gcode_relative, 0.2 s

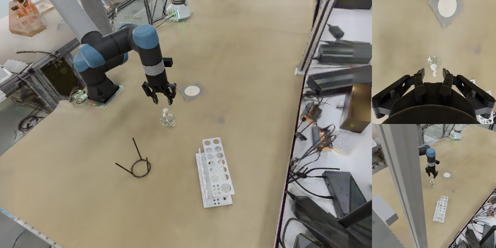R 476 -79 157, 1 0 -100, 98 21 1, 52. Camera 883 -585 736, -34 55 -76, 90 42 -11

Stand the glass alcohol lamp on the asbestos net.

G91 G1 X0.5 Y-0.3 Z-15.7 A0.0 B0.0 C0.0 S52.6
